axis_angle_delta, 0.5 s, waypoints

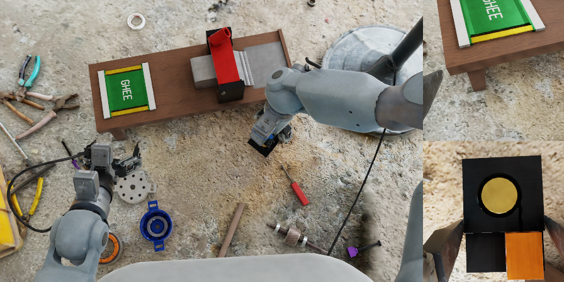R 463 -175 70, 0 0 -100, 68 73 0, 70. L 414 221 221, 80 -9 -60, -12 -99 0, 101. Camera 104 7 1197, 29 -2 -96, -5 -100 0

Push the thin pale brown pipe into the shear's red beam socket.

right position: -5.5 10.3 -0.7; rotation: 0.37 0.11 -0.92 32.1; gripper: 4.5
